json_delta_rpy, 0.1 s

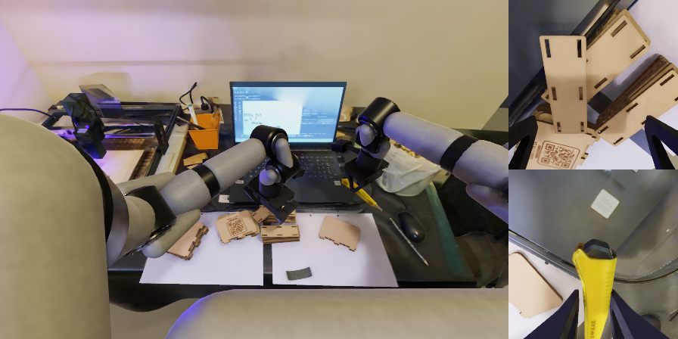R 522 -230 81, -1 0 -100, 55 -83 -1, 25. L 456 19 65, 1 -1 -100, -73 -69 0, 89. Base. Camera 63 60 628, 70 0 -72, 0 -100 0

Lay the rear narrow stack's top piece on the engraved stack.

{"right": {"grip": 0.16}, "left": {"grip": 1.00}, "base": {"forward": 4.9, "left": 0.4, "turn_left": 0.0}}
